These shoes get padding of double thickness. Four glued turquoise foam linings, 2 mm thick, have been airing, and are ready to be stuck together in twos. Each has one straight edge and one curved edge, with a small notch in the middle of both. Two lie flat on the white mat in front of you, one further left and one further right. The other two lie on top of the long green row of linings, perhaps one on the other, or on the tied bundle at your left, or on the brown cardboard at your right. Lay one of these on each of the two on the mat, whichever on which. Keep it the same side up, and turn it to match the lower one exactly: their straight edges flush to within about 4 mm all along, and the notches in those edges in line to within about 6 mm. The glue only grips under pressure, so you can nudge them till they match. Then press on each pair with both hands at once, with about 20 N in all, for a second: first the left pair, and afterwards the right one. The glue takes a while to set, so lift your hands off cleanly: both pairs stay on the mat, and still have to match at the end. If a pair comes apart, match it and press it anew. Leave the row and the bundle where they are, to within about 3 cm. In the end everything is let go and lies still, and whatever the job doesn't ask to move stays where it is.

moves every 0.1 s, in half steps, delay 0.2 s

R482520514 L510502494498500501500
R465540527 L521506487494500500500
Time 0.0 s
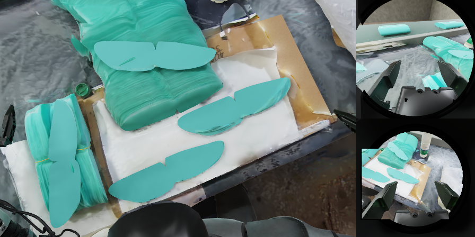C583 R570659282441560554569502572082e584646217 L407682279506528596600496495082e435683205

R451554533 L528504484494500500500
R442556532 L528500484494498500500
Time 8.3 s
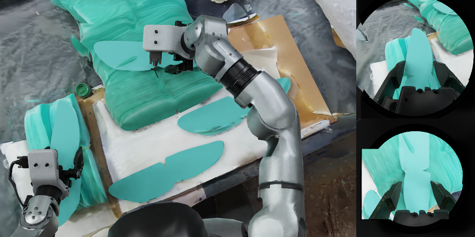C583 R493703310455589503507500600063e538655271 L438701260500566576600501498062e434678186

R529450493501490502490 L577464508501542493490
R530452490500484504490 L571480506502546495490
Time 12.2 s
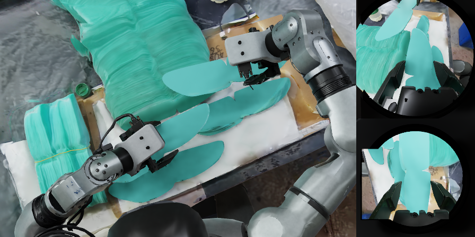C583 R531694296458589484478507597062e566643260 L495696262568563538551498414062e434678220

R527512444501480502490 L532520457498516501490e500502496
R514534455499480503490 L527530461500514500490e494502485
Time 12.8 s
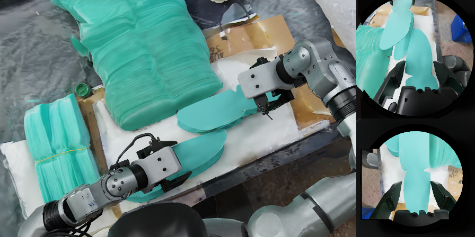C583 R536701285459588477464507593062e571643255 L501703253571563530541497409062e434680217

R503550501 L496534489
R505542502 L496530491
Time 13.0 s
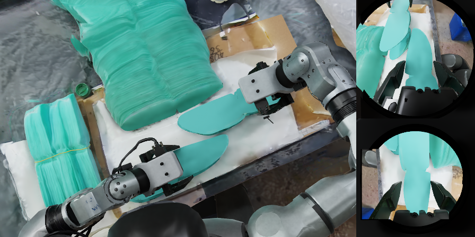C583 R536704285458588477463506593062e570645255 L501705251572563529540497408062e434680214

R506536500 L497526493
R506532498 L497522493
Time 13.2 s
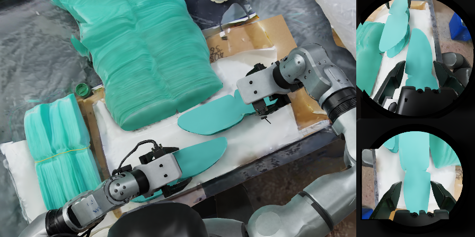C583 R536708286458588478463506593062e570647256 L501708251572563529540497408062e433680212

R506522498 L498516494
R505520496 L498514494
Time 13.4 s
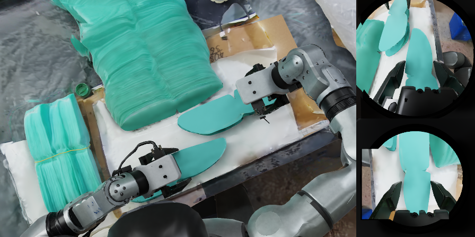C583 R536709286458588478463506593062e569648257 L501709250572563529540497408062e433680211

R507520495 L500514494
R505522496 L498518494
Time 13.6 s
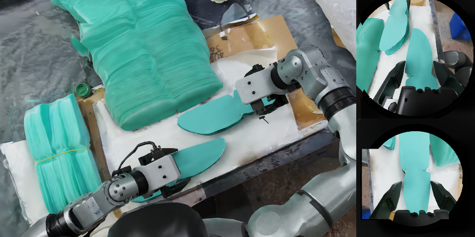C583 R536710286459588478463506593062e569649257 L500710250572563529540497408062e433680211

R505522496 L498518494e495494498
R505522496 L497520493e494492496
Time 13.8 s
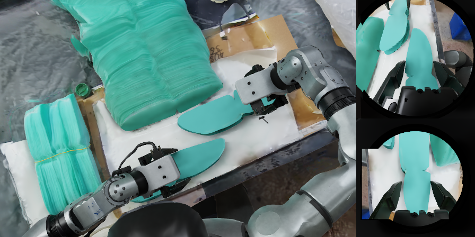C583 R536711286458588478463506593062e569649257 L500711250572563529540497408062e432680210

R507520495 L499514492
R505514496 L502508495
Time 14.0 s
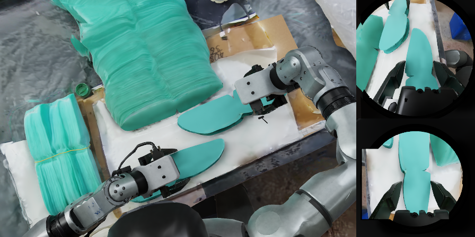C583 R535712287458588478463506593062e568650257 L500712250572563529539497408062e432679210

R506510493 L500506496
R506510493 L500506496
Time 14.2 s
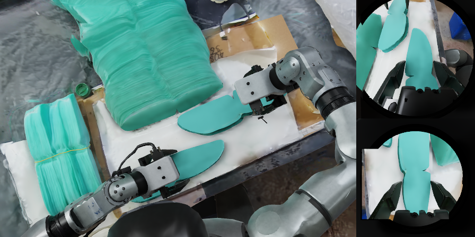C583 R536713287458588478463506593062e568650258 L500713250572563529539497408062e432679210

R504510494 L500504496
R506510493 L500504496
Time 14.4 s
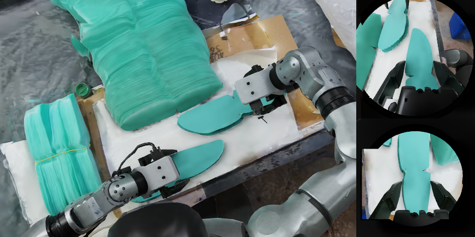C583 R536713287458588478463506593062e568651258 L500713250572563529539497408062e432679210

R504506494 L500504496
R503504497 L499504498
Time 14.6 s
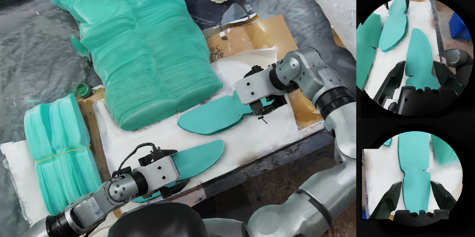C583 R536714286459588478463507593062e568651258 L500713250572563529539497408062e432679210

hold
hold
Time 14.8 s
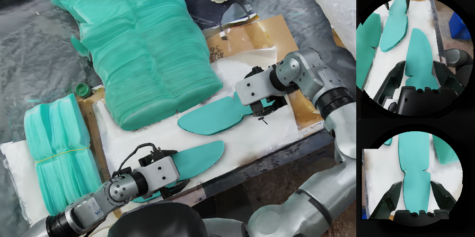C583 R536714286459588477463507593062e568651257 L500713249572563528539497408062e432679210

hold
hold
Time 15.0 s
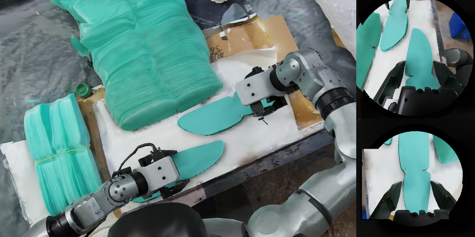C583 R536714286459588477463507593062e568651257 L500713250572563529539497408062e432679210

R500500500500500500514 L500500500500500500514
R500500500500500500510 L500500500500500500510
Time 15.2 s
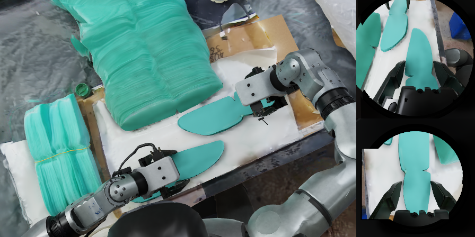C583 R536714286459588477463507593064e568651257 L500713250572563529539497408063e432679210

R500500500500500500506 L500500500500500500506
hold
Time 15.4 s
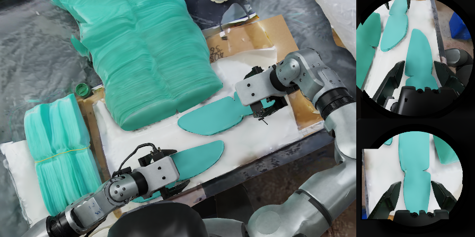C583 R536714286459588477463507593072e568651257 L500713250572563529539497408072e432679210

hold
hold
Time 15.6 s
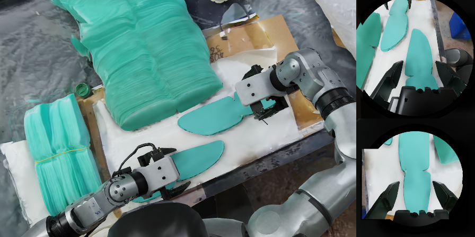C583 R536714286459588477463507593072e568651257 L500713250572563529539497408072e432679210

R500482500 L500482500
R500464500 L500464500
R478458478501496502500 L491462495500506504500
R457462457500492506500 L482472488499512509500
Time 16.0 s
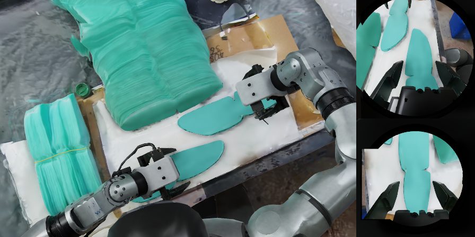C583 R537711286460589477463507593072e569649257 L500710250572564528539497408072e431678211

R441468439500488511500 L473484485498514512500
R455478458499492509500 L485488489499510507500
